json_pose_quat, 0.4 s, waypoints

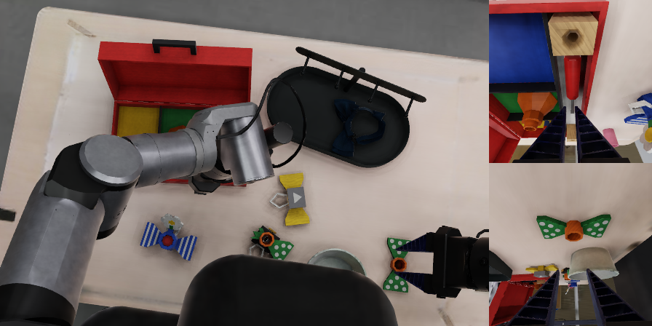R 204 -275 74, -2 59 -81, -100 -4 0, 41. L 331 145 42, -3 34 -94, -100 -9 0, 15. Camera 137 10 1222, 18 2 -98, 14 -99 0
{"right": {"position": [0.204, -0.275, 0.074], "rotation": [0.216, -0.684, 0.659, 0.224], "gripper": 0.041}, "left": {"position": [0.331, 0.145, 0.042], "rotation": [0.118, -0.727, 0.664, 0.130], "gripper": 0.015}}

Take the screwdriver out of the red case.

{"right": {"position": [0.210, -0.187, 0.104], "rotation": [0.210, -0.712, 0.626, 0.240], "gripper": 0.042}, "left": {"position": [0.328, 0.152, 0.020], "rotation": [0.117, -0.727, 0.664, 0.131], "gripper": 0.014}}
